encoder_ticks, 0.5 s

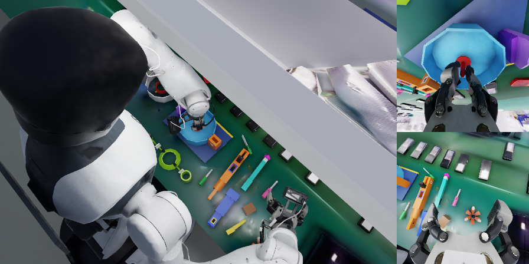R joints -106 -63 137 -113 -33 -44 65, 350 -460 164, 75 28 -60, 34 -94 0, 120. L joints -27 -103 56 -85 108 -20 28, 355 -5 55, 0 0 -100, 49 87 -1, 12. Camera 54 -318 1131, 24 25 -94, 71 -70 0
847,1330,3610,763,1673,1552,2792,120,1745,873,2690,1085,3275,1821,2367,12

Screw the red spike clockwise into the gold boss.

847,1330,3610,763,1673,1552,2792,120,1751,879,2680,1084,3303,1812,2374,0
